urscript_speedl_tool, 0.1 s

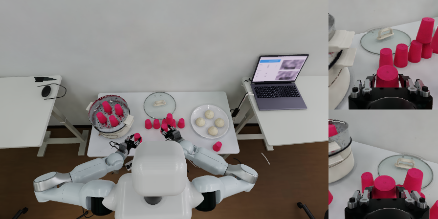R -8 1222 580, -43 54 73, 87 2 50, 47. L -206 1279 533, 33 55 77, 92 1 -40, 47. Camera 1414, -1 86 51, 100 1 0

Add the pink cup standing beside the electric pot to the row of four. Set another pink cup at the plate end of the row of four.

speedl(in_tool([0.169, 0.219, -0.079, -0.35, 0.00, 0.20]), a=5) # right
rq_move(142) # right
speedl(in_tool([0.226, 0.119, 0.152, -0.27, 0.02, 0.20]), a=5) # left
rq_move(144) # left
